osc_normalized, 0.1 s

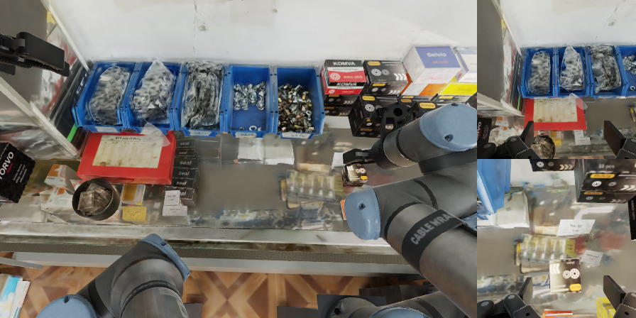R 395 -332 106, 29 0 -96, 0 -100 0, 88. L 376 321 432, 48 -3 -87, -4 -100 1, 88. Camera 58 -10 734, 48 2 -88, 3 -100 -1

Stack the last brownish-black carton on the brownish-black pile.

[0.000, 0.000, 0.000, 0.000, 0.000, 0.000, -1.00, 0.000, 0.000, 0.000, 0.000, 0.000, 0.000, -1.00]
